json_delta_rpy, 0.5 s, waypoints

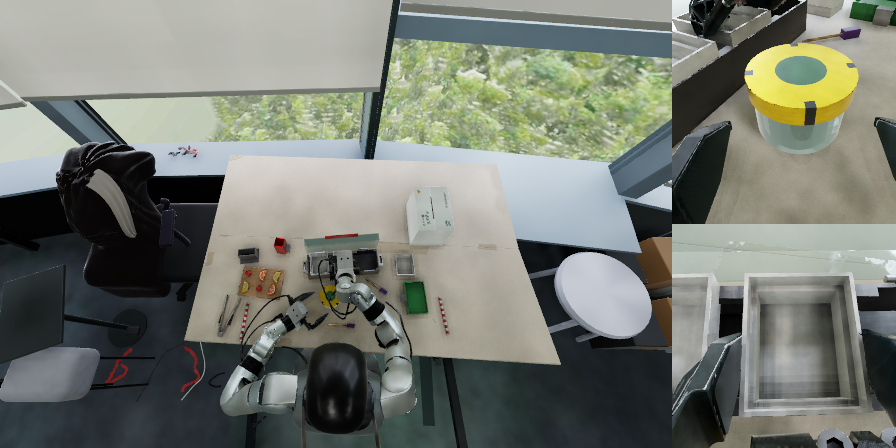R 382 -5 56, 75 9 -66, 11 -99 0, 65. L 238 73 48, 57 -78 -25, -80 -60 1, 80. Camera 62 0 1050, 43 2 -90, 3 -100 -1

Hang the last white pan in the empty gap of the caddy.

{"right": {"position": {"x": -1.5, "y": -0.6, "z": 0.2}, "rotation": {"roll": 0.1, "pitch": 0.2, "yaw": 0.0}, "grip": 0.98}, "left": {"position": {"x": -0.1, "y": -0.2, "z": 0.2}, "grip": 1.00}}
